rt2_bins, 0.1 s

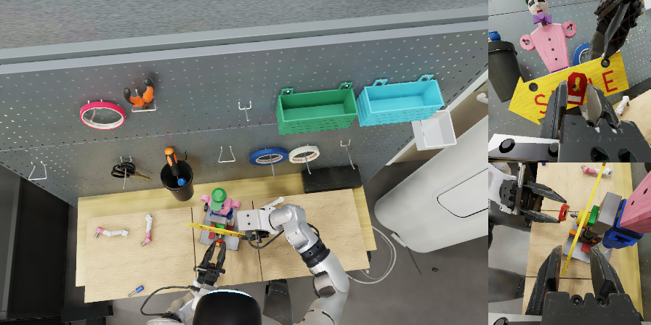R 266 5 235, -14 70 -70, 98 18 -2, 31. L 226 63 208, 88 -29 38, -10 -89 -45, 24. Camera 75 -10 1257, 36 2 -93, 8 -100 1

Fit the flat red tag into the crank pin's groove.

0 128 128 128 128 128 128 163 128 127 128 128 128 127 200
